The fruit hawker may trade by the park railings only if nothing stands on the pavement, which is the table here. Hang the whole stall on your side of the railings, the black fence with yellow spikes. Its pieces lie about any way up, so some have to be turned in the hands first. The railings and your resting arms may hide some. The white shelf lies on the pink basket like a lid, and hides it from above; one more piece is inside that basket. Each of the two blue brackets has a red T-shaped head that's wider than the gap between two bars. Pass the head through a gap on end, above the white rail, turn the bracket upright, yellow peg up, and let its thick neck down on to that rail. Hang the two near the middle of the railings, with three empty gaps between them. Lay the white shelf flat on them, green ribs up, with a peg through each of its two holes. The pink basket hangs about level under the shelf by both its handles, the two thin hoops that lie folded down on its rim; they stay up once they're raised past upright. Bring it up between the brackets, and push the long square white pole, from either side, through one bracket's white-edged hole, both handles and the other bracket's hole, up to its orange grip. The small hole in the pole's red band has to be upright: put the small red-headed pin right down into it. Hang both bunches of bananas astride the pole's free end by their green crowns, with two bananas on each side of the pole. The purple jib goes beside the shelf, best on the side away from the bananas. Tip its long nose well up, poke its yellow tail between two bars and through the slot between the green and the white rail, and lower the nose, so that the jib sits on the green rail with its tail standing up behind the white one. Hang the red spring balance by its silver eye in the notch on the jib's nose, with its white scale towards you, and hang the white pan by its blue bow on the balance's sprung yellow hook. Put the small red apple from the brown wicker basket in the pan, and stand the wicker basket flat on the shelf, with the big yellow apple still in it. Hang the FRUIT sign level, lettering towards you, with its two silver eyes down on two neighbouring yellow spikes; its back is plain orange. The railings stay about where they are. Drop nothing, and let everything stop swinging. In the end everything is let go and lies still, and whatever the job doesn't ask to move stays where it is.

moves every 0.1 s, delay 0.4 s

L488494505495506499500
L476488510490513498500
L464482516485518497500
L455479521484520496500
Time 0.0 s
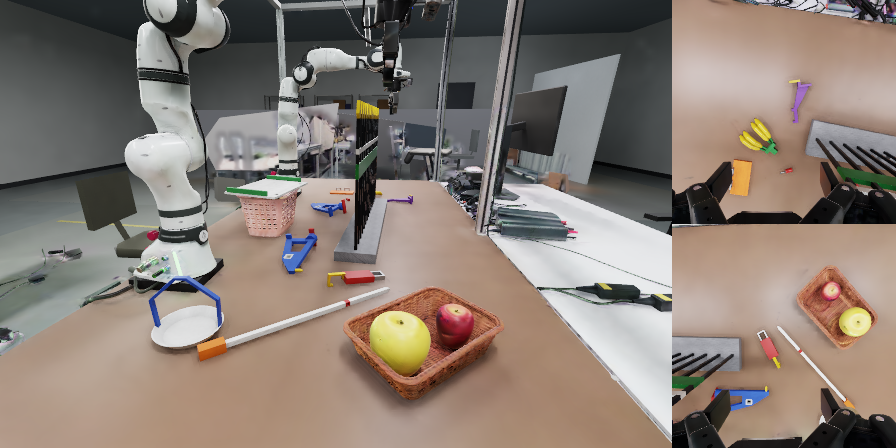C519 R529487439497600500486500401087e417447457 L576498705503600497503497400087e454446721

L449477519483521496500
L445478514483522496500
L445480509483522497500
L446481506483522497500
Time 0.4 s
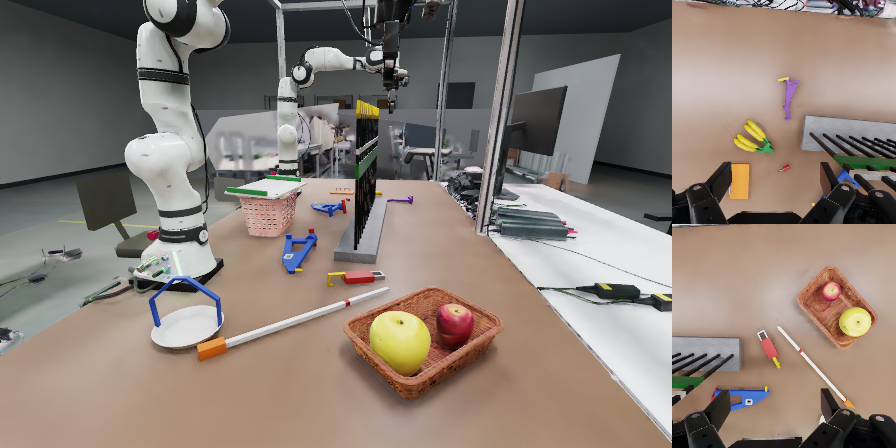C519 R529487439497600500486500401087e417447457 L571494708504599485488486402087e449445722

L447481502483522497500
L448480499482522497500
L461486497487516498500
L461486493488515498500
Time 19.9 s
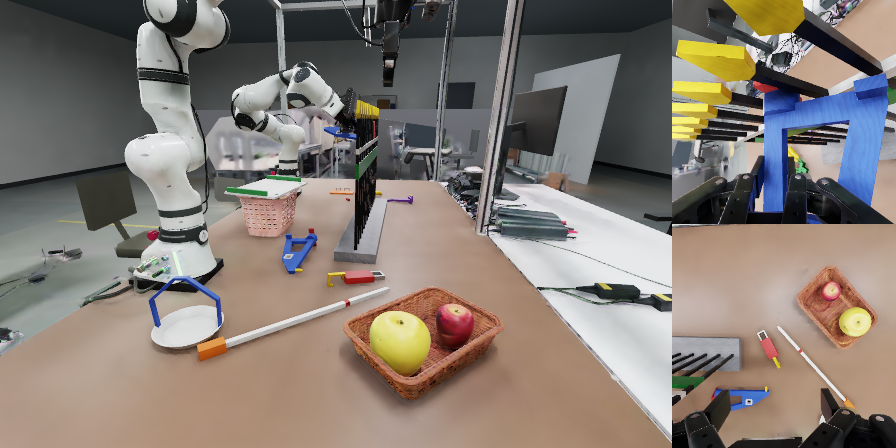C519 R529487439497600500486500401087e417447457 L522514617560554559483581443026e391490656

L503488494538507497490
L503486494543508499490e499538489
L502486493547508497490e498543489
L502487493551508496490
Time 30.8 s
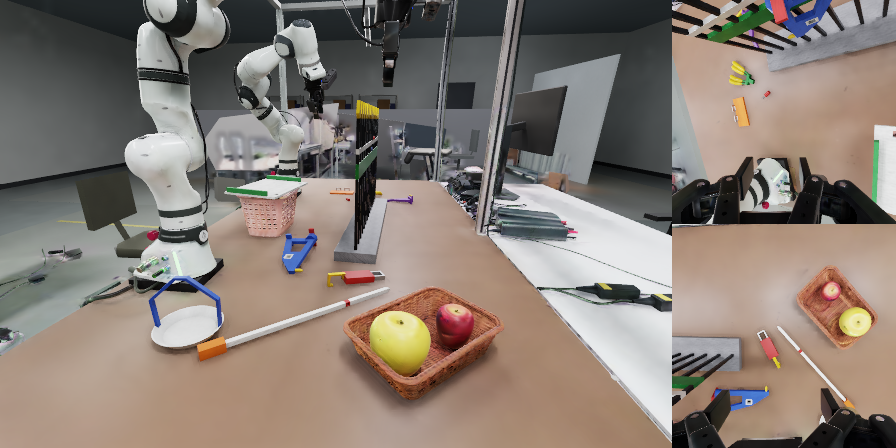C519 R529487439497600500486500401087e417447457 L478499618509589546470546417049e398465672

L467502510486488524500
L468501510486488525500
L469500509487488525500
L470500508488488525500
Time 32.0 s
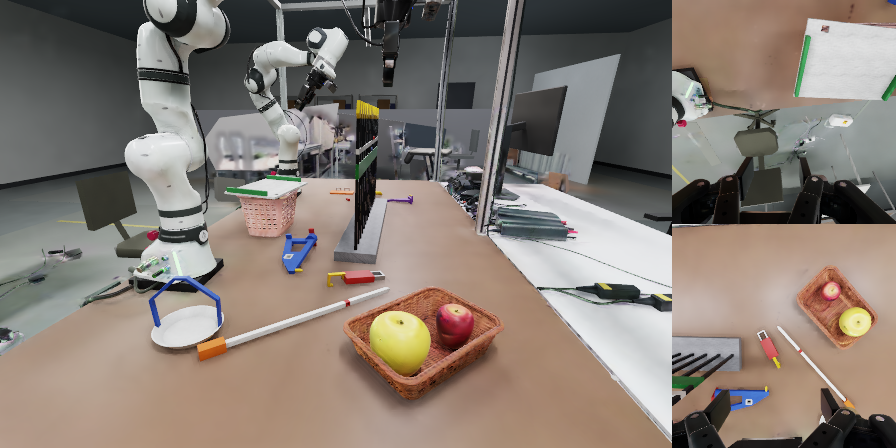C519 R529487439497600500486500401087e417447457 L454492626440580498486488402049e403451692

L482496501496493529500
L483495501496493530500
L485495501497494530500
L487495501498495531500
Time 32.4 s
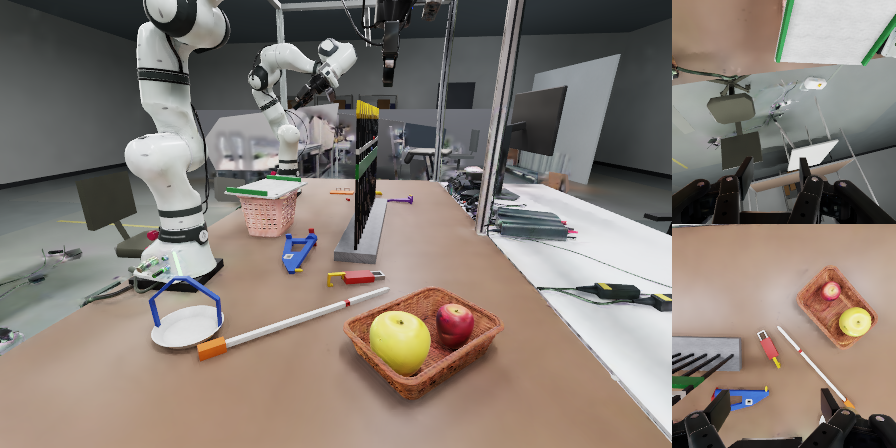C519 R529487439497600500486500401087e417447457 L448489627420558486499475403049e408448696

L489494501498496531500
L491493500498496531500
L493493500499497532500
L495494500500499532500
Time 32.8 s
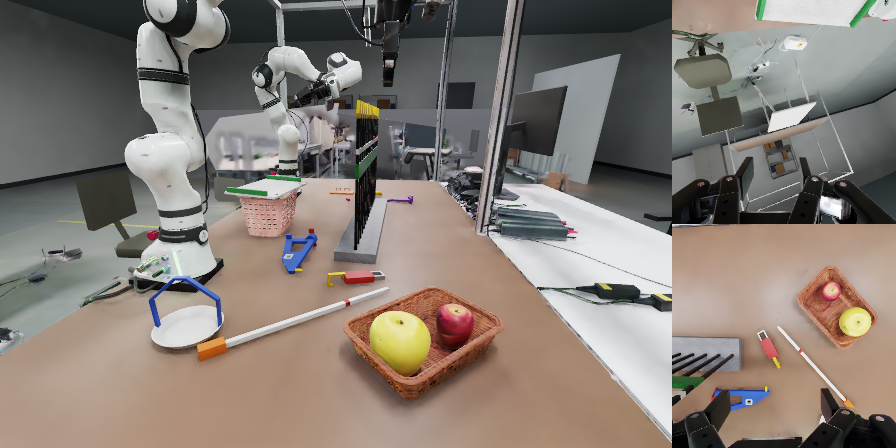C519 R529487439497600500486500401087e417447457 L445485627408534479510470405049e414446699

L495498499501500524500
L495500499502500516500
L494502499503500509500
L493503498504500505500
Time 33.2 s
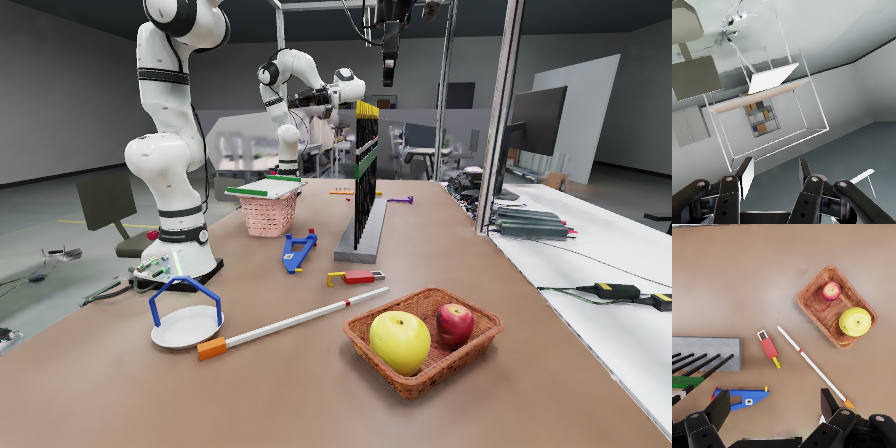C519 R529487439497600500486500401087e417447457 L445482627403506475522469407049e421444702

L492504498505500504500e499499502
L492505497505500503500e499500502
L493505498504500503500
L497505498
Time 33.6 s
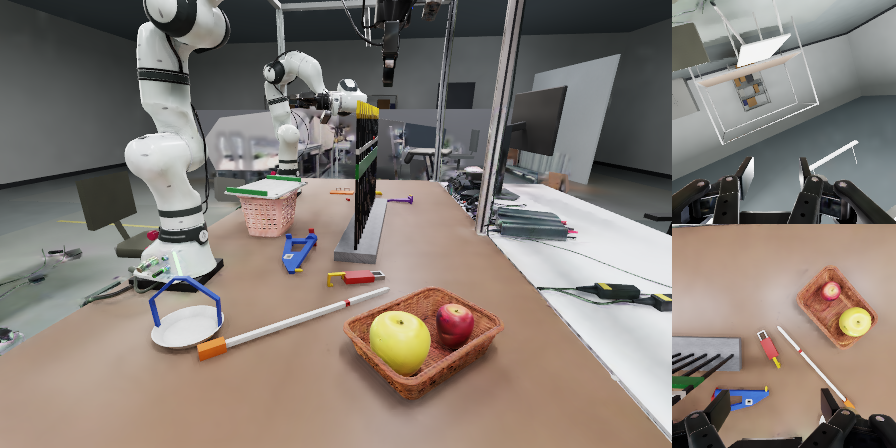C519 R529487439497600500486500401087e417447457 L445481628403495475525470408049e426443705

L501504498
L503503498
L503502498
L501501498
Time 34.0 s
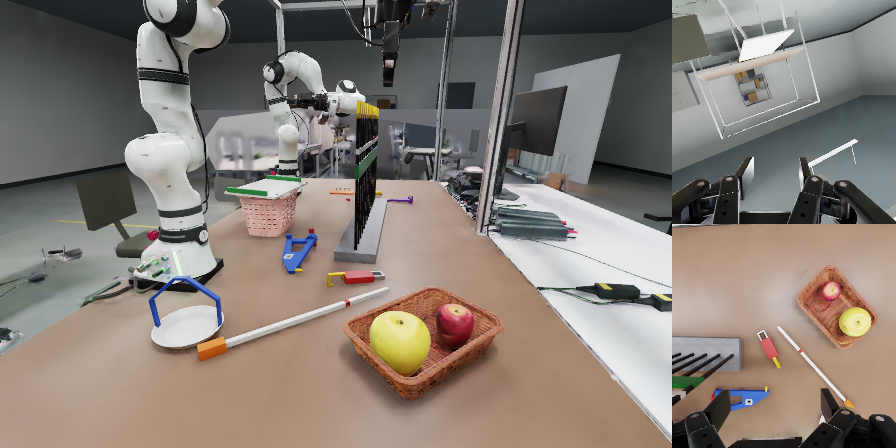C519 R529487439497600500486500401087e417447457 L443481628403492477524474407049e426443705

hold
hold
hold
L502496500498500507500
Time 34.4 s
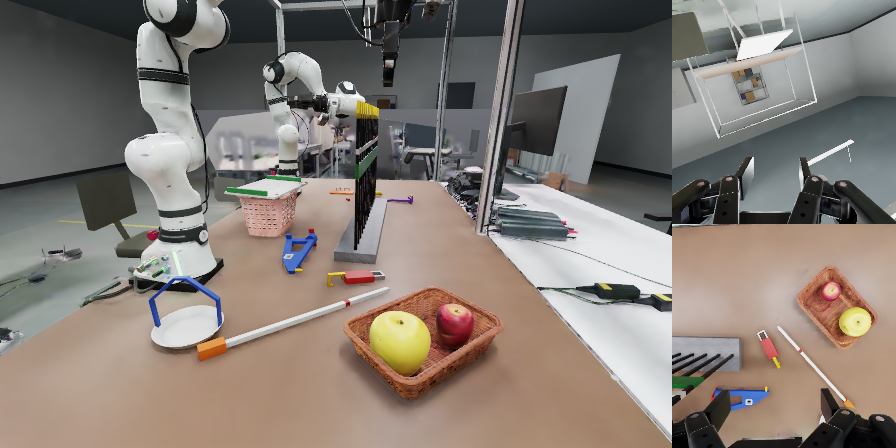C519 R529487439497600500486500401087e417447457 L443482627403492475526475407049e426443705

L504493501497500515500
L508491502497501523500
L510490504497502528500
L514489505496503531500
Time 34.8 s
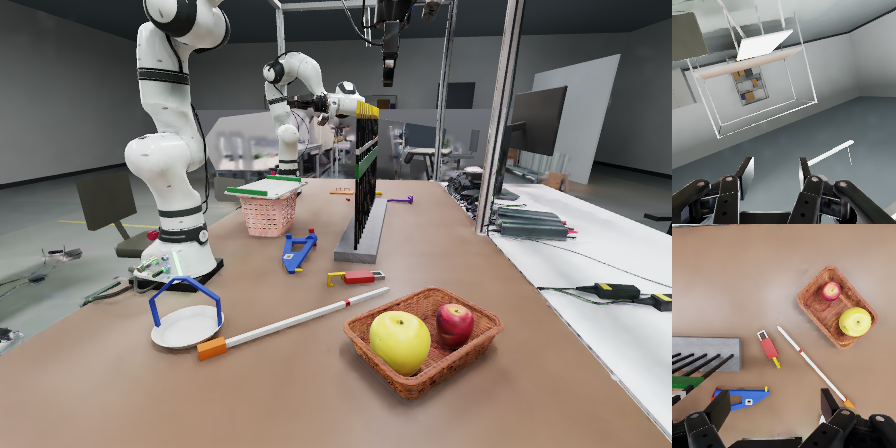C519 R529487439497600500486500401087e417447457 L443482627403492475526475407049e427443706

L516489505496503531500
L519489506496503531500
L522489506496504531500
L524491505496504530500
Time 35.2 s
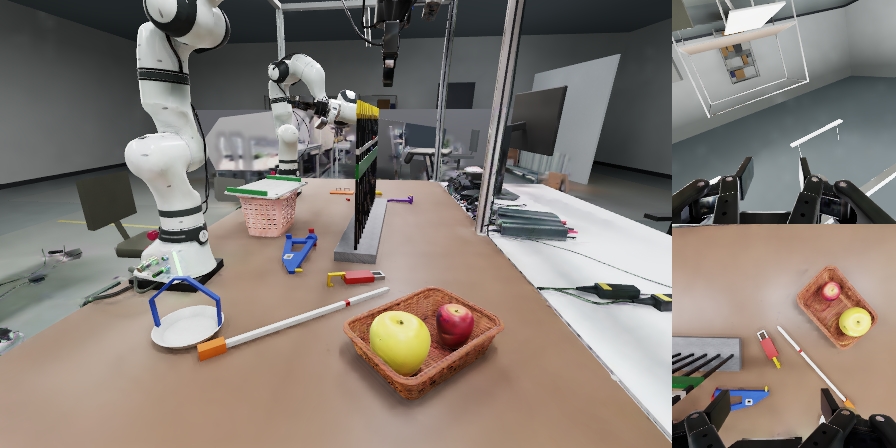C519 R529487439497600500486500401087e417447457 L445480627407474474531478408049e434443708

L526493505496504530500
L529495505496505530500
L531497505496505530500
L534501505496505530500
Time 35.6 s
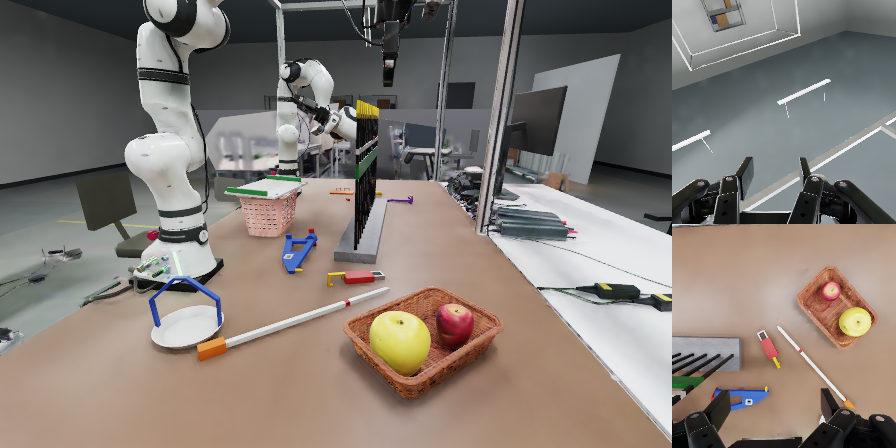C519 R529487439497600500486500401087e417447457 L451478628420445477536487408049e451446713

L537504505496504530500
L539507505496504530500
L541509505496504530500
L542512506495505530500
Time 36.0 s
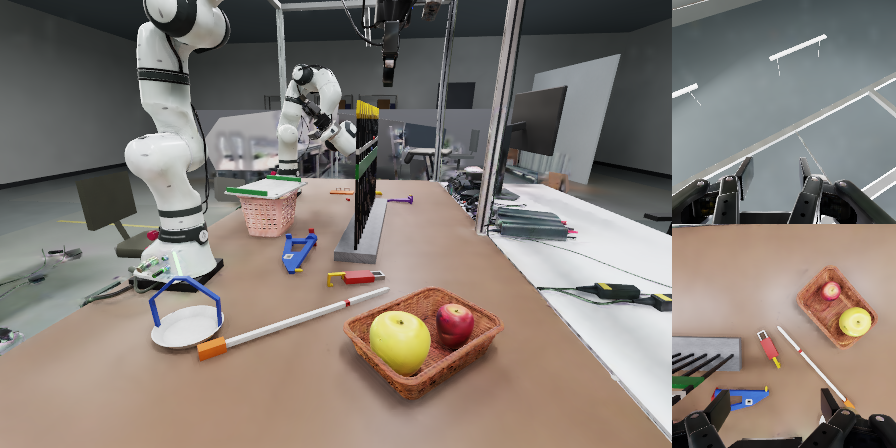C519 R529487439497600500486500401087e417447457 L459478628438424481535495407049e467453716

L543514507495505530500
L544517508494505530500
L545519509494505530500
L545523510494505530500
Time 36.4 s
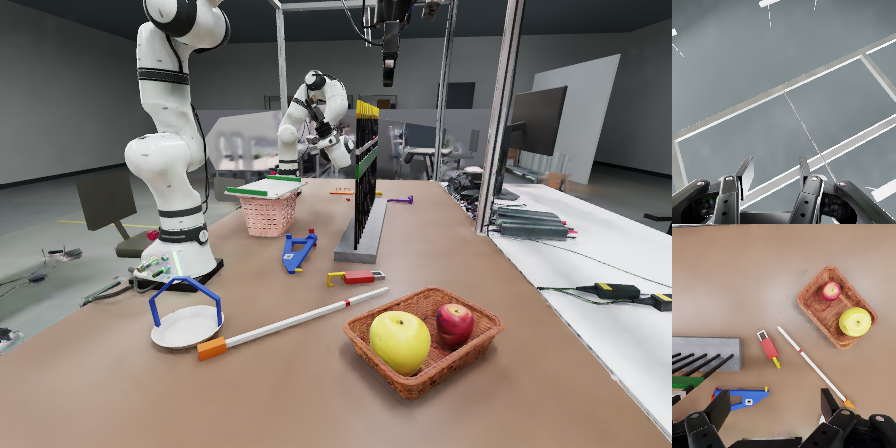C519 R529487439497600500486500401087e417447457 L468481628458411482533503406049e479462718

L545525510494505530500
L543529509494504529500
L541531509494504528500
L532524509494503521500
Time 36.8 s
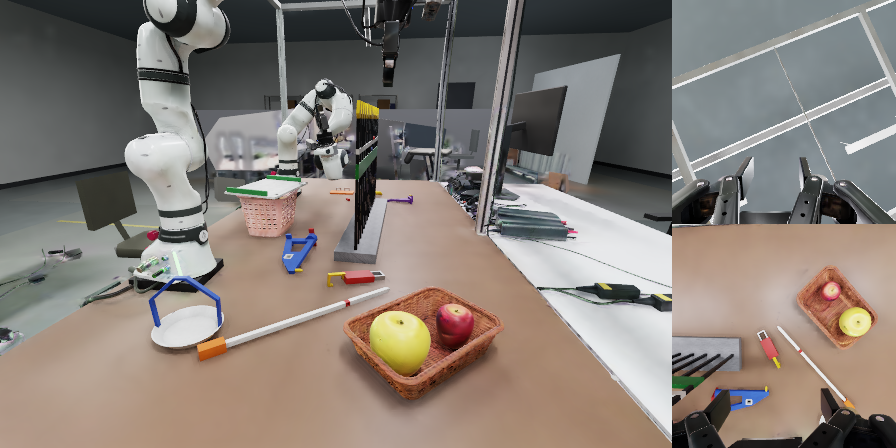C519 R529487439497600500486500401087e417447457 L481488627488402484527512404050e492476718

L531525509494503521500
L532526509495503521500
L527520509495502518500
L525525509495502518500
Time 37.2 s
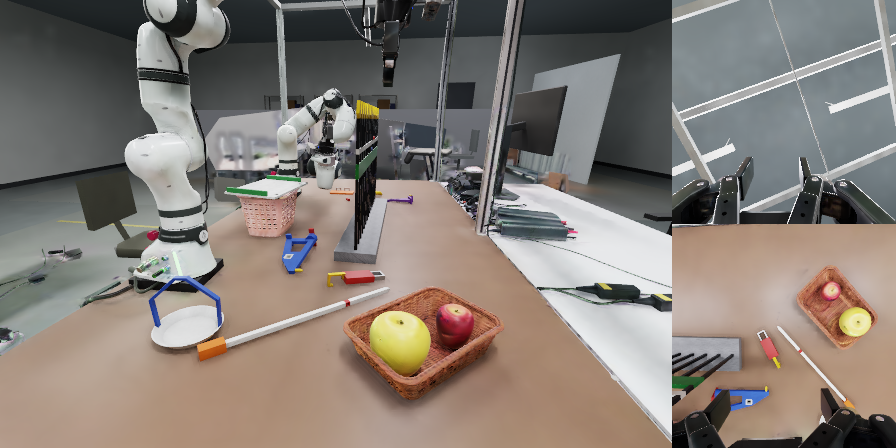C519 R529487439497600500486500401087e417447457 L492498626514402485519518403050e500489718

L525529508495502519500
L523528508496501518500
L523532507496501519500
L523534506496501520500
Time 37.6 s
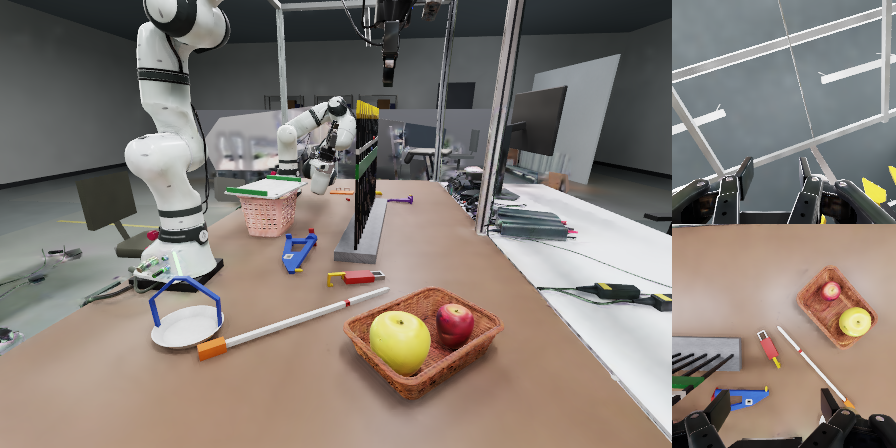C519 R529487439497600500486500401087e417447457 L500507626532407485513520403050e504498719

L522531506496501518500
L520534505496501518500e505536513
L519536505497502519500e504537515
L518535505497502518500
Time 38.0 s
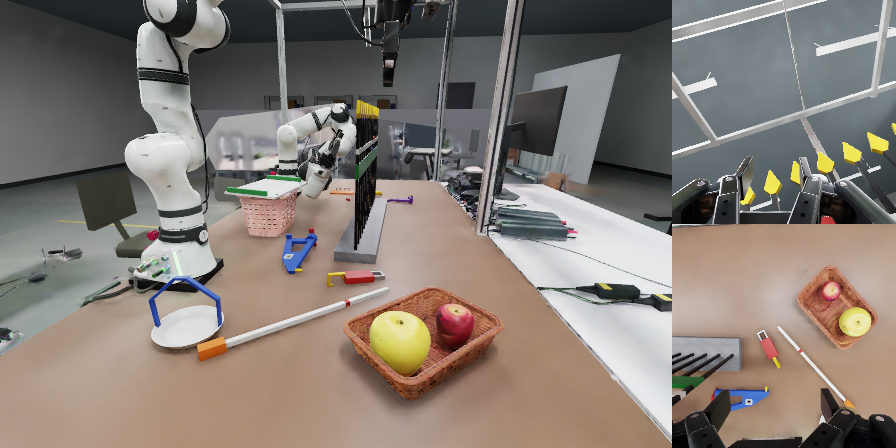C519 R529487439497600500486500401087e417447457 L506516625547413484508522403050e506506719

L518537506498501519500
L517537505498501518500
L515536505498501517500
L512524506498500513500
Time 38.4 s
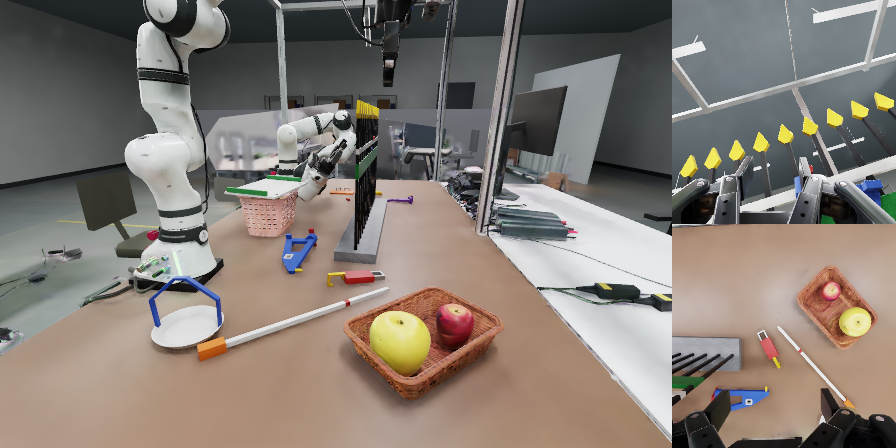C519 R529487439497600500486500401087e417447457 L511530623564425483501523403050e507517720

L510519507497500511500
L510515507497500510500e500505507
L510513506498500509500e500500505
L509509506498500507500
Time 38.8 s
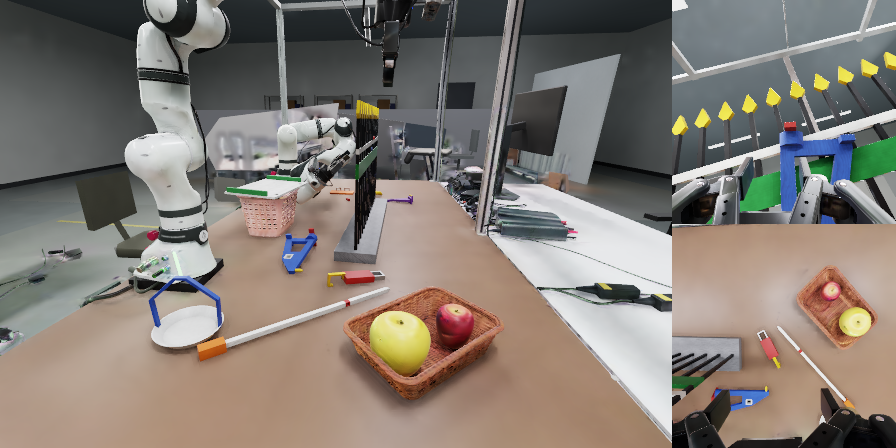C519 R529487439497600500486500401087e417447457 L514541622575436481496524403050e508525722

L507504505498501505500
L506502505497501504500
L505502505497501503500e500493500
L506501506498500503500e501492499
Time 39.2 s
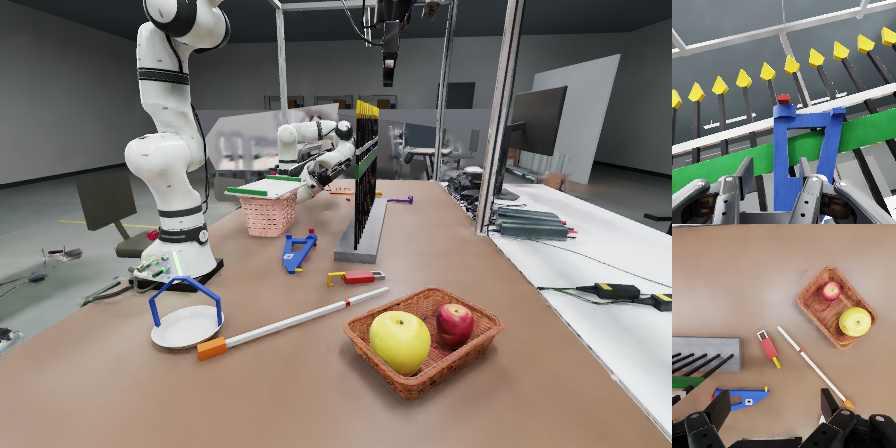C519 R529487439497600500486500401087e417447457 L516550622582446481493523403050e507529723

L506501505498500503500
L504498505498500502500
L503494505
L502492505e501489498
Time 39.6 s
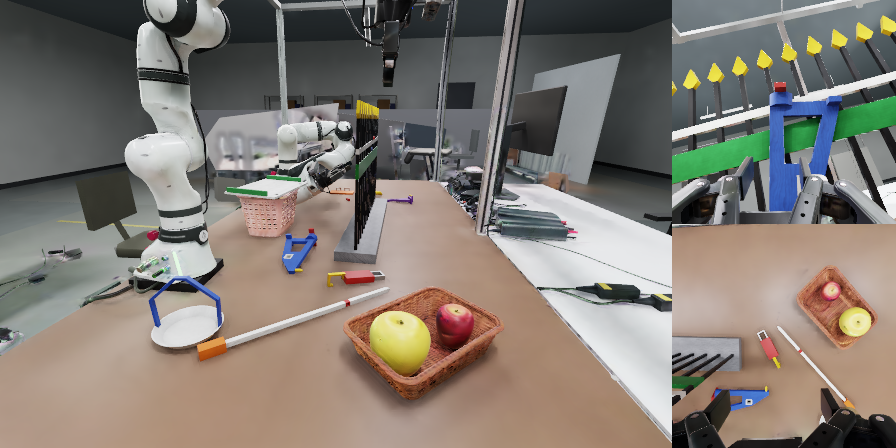C519 R529487439497600500486500401087e417447457 L516553622584450480491523403050e507530723

L502490504497500499500e501489498
L502489504497500498500
L502487505497500498500
L503487506497500498500
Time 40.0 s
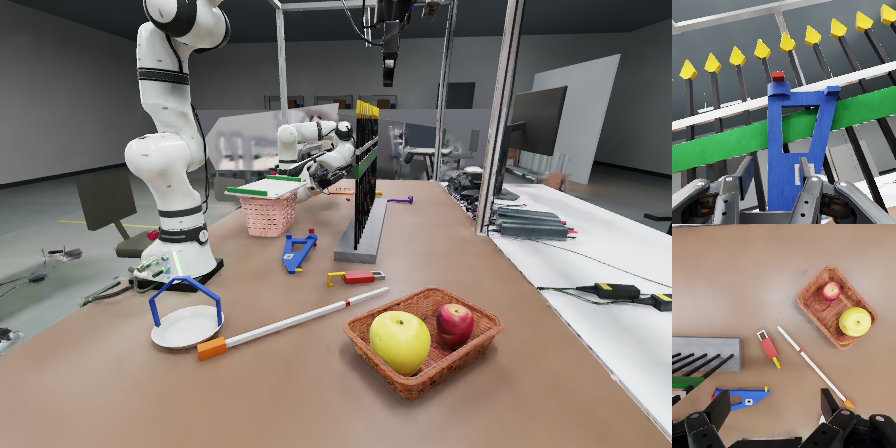C519 R529487439497600500486500401087e417447457 L517556622586453480490523403050e507530722

L503487506497499497500
L502488505498499498500
L501491502
L500494500
